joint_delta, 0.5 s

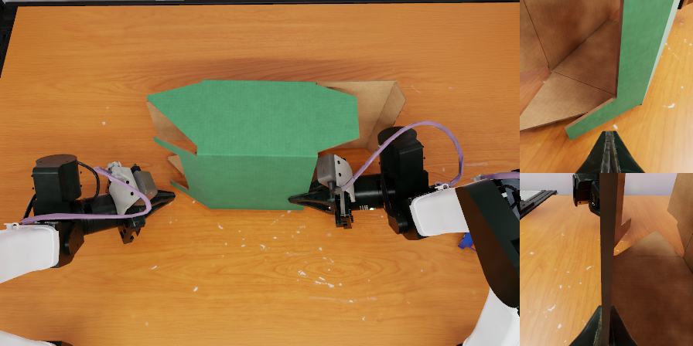R joints 17 111 37 37 -68 -34, 287 -50 64, 1 98 -22, 100 -1 -2, 3. L joints 0 92 25 20 55 42, 294 166 48, 38 -82 -43, -91 -42 0, 0. Camera -7 -6 850, 40 2 -92, 0 -100 -2

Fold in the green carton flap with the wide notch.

R500500500500500500497 L489535525523500494500
